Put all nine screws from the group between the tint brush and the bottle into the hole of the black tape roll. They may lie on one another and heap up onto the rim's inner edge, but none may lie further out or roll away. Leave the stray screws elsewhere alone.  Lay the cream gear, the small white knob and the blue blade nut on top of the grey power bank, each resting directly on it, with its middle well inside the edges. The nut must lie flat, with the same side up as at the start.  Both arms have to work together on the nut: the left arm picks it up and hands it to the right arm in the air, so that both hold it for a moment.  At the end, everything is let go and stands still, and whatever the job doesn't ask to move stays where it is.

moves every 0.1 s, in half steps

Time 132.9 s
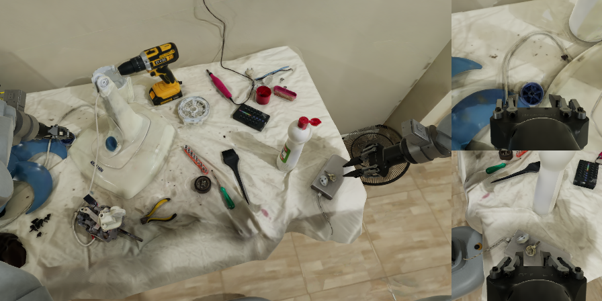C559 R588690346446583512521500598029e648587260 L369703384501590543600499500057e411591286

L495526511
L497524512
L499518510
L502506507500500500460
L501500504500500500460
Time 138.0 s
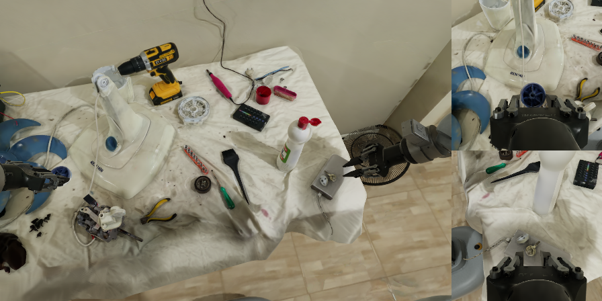C559 R588690346446583512521500598029e648587260 L407654327510589545594507465045e425537222

L552524565505504506490e492506548
L571534577503504505490e490510564
L593544581503504503490e488516576
L611548584504506501490e486522583
L626554574e485530587
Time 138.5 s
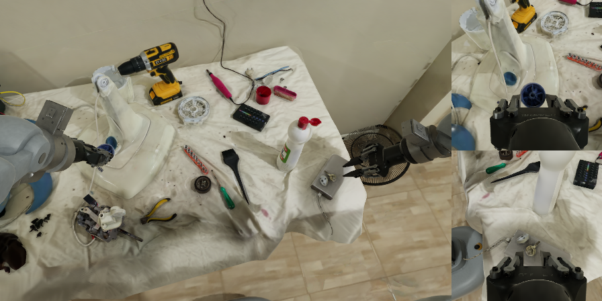C559 R588690346446583512521500598029e648587260 L428663347507587548592513463045e422541239

L638558563e484538589
L646558549e484544589
L649558531498502493490e485550587
L646552513496502491490e485554581
L638546499494500492490e484558575
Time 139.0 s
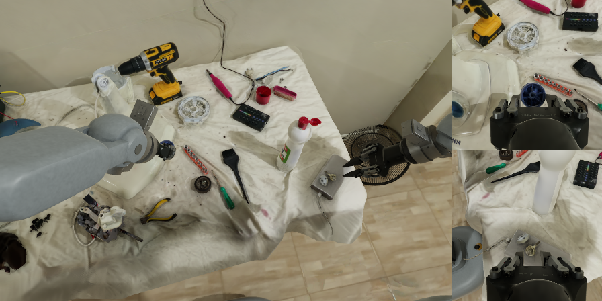C559 R588690346446583512521500598029e648587260 L464677357510588547592509463045e419553261

L627538485492498493490e489558568
L612530479490498493490e489556559
L595520476490500491490e490550549
L575514478492498493490e491542537
L551510482493498496490e494534527
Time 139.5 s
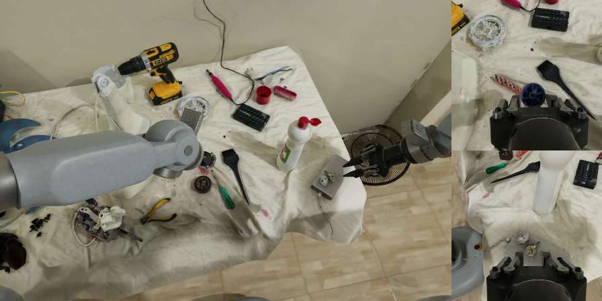C559 R588690346446583512521500598029e648587260 L488683351514590540593502464045e417565274

L532506489e496520515
L511502497e498508506
hold
hold
hold
hold
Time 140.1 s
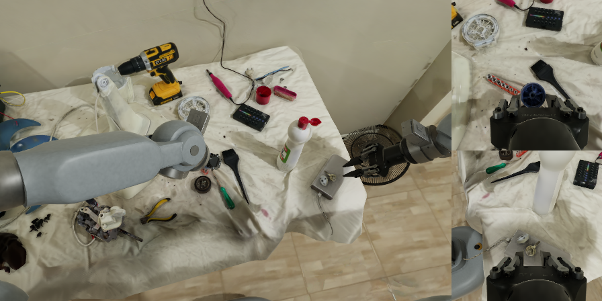C559 R588690346446583512521500598029e648587260 L491683351515591540593501464045e416567275

R470498495502504507531
R440496491505506512531
R456498487502504509522
R453496488502504509506
R440496493505506512500
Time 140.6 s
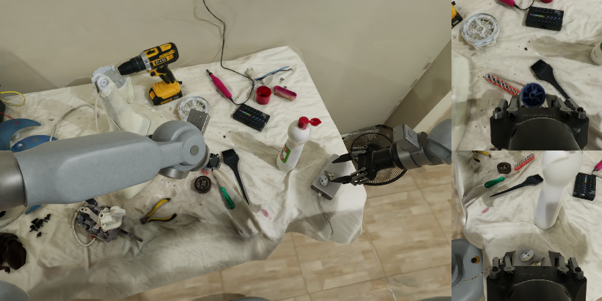C559 R577689345440578517525498597060e649589258 L491683351515591539593500464045e416567275

R423496484506506516500
R453498488503504511500
R454496487502502509500
R440494491505506512500
R423494484506506516500
